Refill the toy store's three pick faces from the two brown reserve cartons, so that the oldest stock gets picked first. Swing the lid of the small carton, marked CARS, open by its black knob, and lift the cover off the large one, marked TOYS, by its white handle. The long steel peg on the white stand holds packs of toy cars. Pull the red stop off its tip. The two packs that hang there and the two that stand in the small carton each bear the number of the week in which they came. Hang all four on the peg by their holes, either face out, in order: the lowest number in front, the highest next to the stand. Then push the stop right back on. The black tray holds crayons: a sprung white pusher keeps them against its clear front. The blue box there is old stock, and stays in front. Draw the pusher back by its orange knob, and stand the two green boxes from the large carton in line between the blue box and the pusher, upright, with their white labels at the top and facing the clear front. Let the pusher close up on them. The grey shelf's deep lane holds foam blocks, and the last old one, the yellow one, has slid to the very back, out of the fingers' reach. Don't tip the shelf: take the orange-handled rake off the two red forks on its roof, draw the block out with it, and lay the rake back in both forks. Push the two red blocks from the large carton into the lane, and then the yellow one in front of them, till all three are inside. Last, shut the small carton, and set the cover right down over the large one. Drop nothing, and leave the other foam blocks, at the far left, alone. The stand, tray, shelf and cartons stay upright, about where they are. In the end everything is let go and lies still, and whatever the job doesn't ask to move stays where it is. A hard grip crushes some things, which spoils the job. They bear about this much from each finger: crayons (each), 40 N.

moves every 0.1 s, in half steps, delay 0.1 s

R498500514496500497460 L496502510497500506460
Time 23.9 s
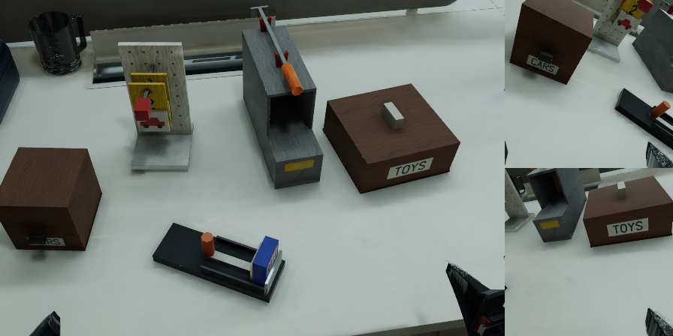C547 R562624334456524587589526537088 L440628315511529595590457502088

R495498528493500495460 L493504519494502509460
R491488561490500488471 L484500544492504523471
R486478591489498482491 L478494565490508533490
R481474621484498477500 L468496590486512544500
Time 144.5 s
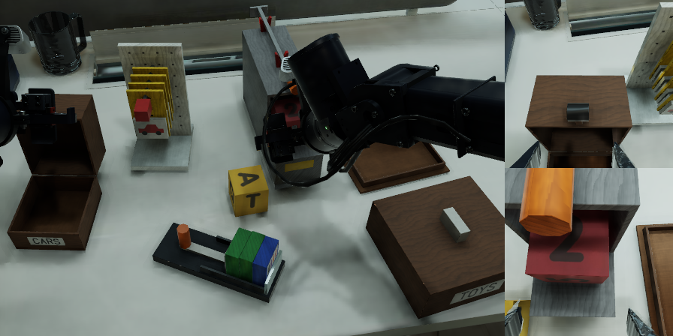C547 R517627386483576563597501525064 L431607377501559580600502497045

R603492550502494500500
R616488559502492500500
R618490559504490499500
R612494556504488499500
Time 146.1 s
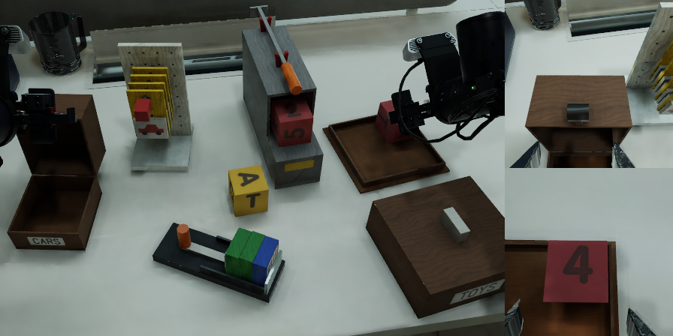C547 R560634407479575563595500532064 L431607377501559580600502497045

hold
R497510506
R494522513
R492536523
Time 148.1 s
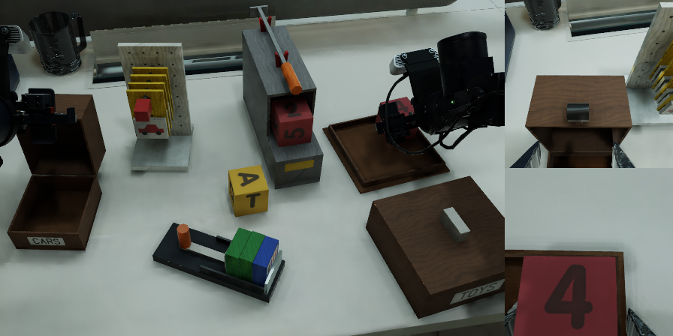C547 R558644413479575563595500532058 L431607377501559580600502497045

R500484500500500500484
R500466498500498498494
R490452486500498498494
R482442477502500500494
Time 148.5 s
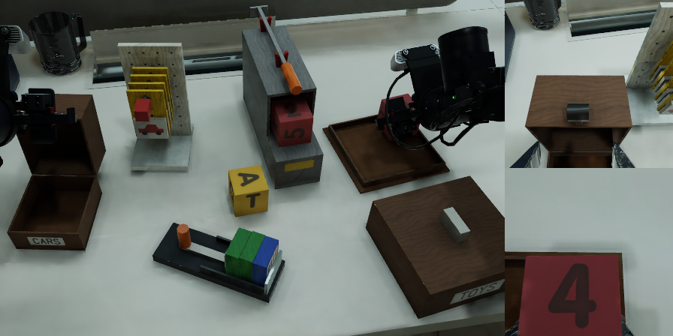C547 R558642413479575562595500531042 L431607377501559580600502497045

R456450448500502500504
R441460421
R424466399498504502500
R419462392497506504500
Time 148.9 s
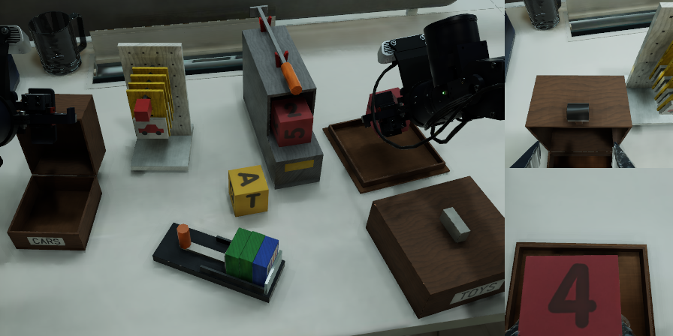C547 R549632402480575563595499532042 L431607377501559580600502497045

R415470408500508502500
R410482423498510502500
R404504445498512500500
R399514460496512499500
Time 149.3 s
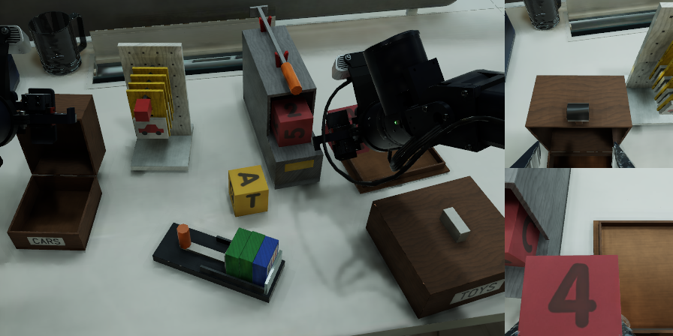C547 R530627385480575564596500530042 L431607377501559580600502497045

R425512479498512500500
R454512486498510500500
R486506498500508500500
R500504502
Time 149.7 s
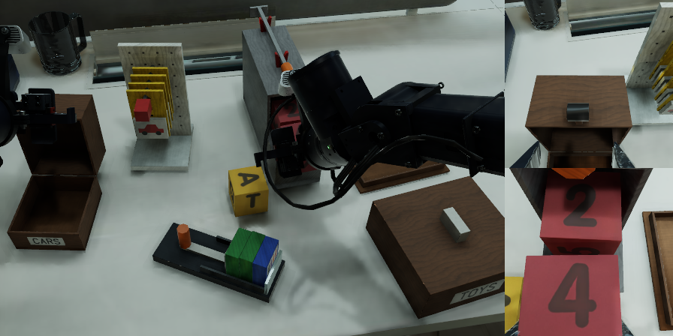C547 R515629381482575563597501526042 L431607377501559580600502497045

R506502503
R506502503
R504502501
hold
R504502501
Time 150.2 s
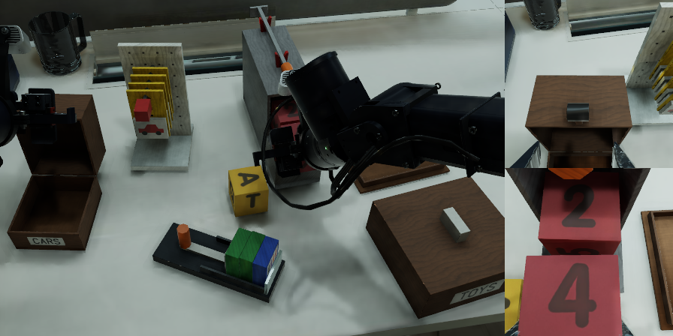C547 R515629381483575564597501524042 L431607377501559580600502497045

hold
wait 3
R497502518
R494504533502502500500
R489502553
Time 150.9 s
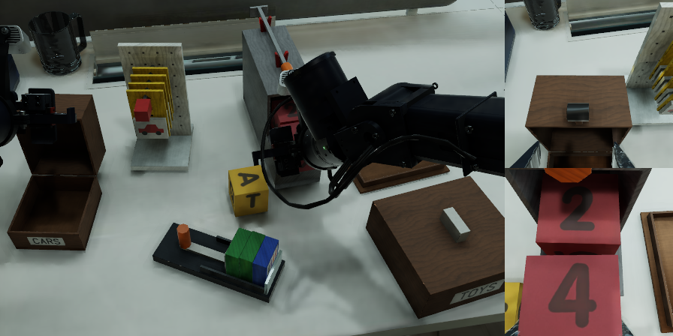C547 R515629382484575564597501524042 L431607377501559580600502497045

R485498562
R484498556
R486502544
R492502521
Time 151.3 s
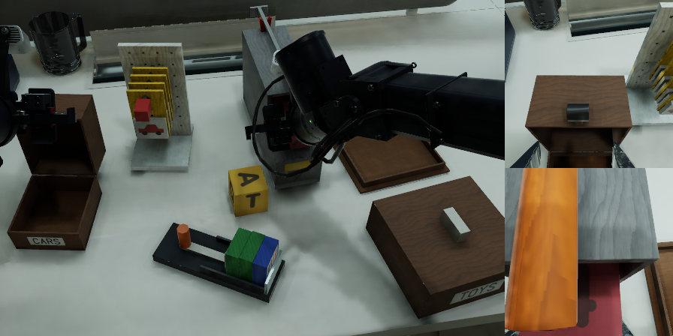C547 R513629394485574566598501522042 L431607377501559580600502497045

R497502506
hold
hold
hold
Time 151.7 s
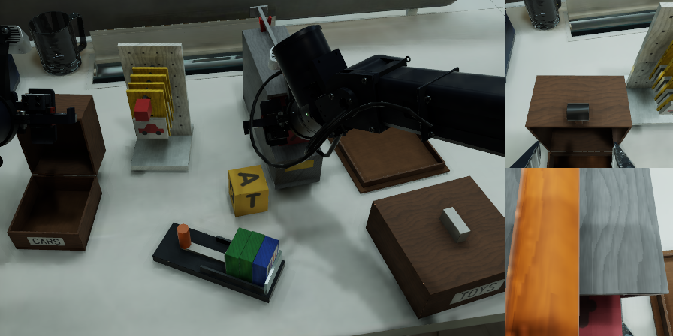C547 R513630396485574565598501522042 L431607377501559580600502497045

hold
hold
hold
R498500500500498500523
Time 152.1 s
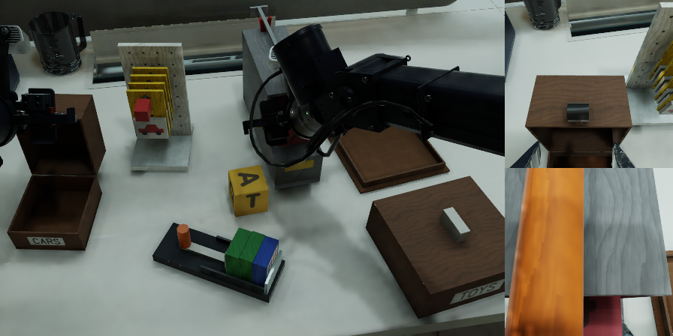C547 R512630396484575565597501523042 L431607377501559580600502497045

R498500500500500500523
R502496486500500500514
R505492472
R511484449
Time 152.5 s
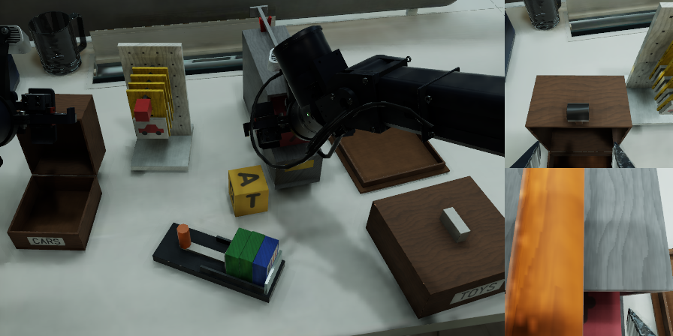C547 R513631394484575564597500524064 L431607377501559580600502497045

R510474433502498500500
R484476430
R462482437502498502500
R441496431500496502500
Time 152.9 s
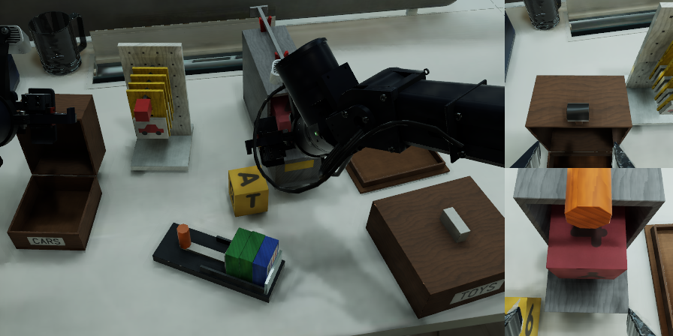C547 R512627383483575564597500526064 L431607377501559580600502497045

R436504426498496500500
R449522442
R466540462500500500500
R488548486
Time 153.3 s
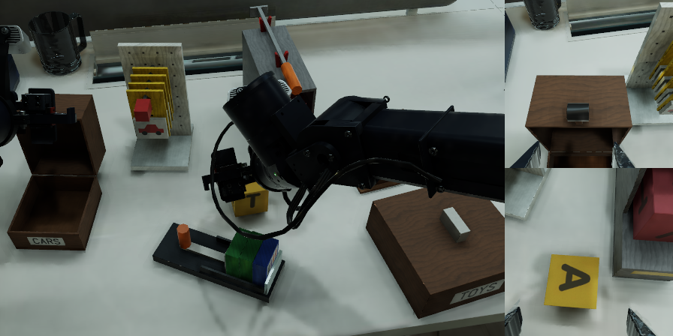C547 R499629370479576562595501531064 L431607377501559580600502497045

R498542498
R499518504
R500506502
hold
